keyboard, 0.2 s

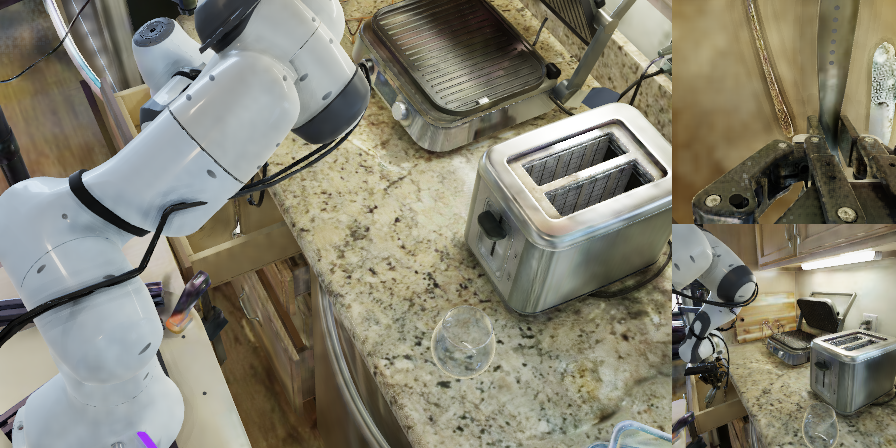R -236 1172 1012, 12 99 5, -99 11 9, 17. Camera 1052, 0 80 60, 100 0 0

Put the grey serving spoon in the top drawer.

> d3 f4 s1 k1 e1 j1 x17
